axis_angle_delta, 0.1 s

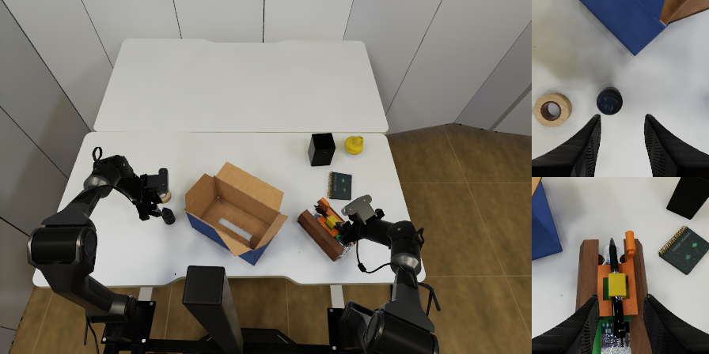R 257 -283 164, 53 37 -76, 61 -80 3, 38. L 296 268 121, 2 -26 -96, -97 -23 4, 38. Camera -144 -48 997, 54 0 -84, 4 -100 3

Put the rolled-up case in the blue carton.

right position: -0.1 0.2 -0.1; rotation: 0.72 0.60 0.34 1.2; gripper: 3.8
left position: 1.1 0.5 0.9; rotation: 0.02 -0.87 0.49 2.8; gripper: 3.9
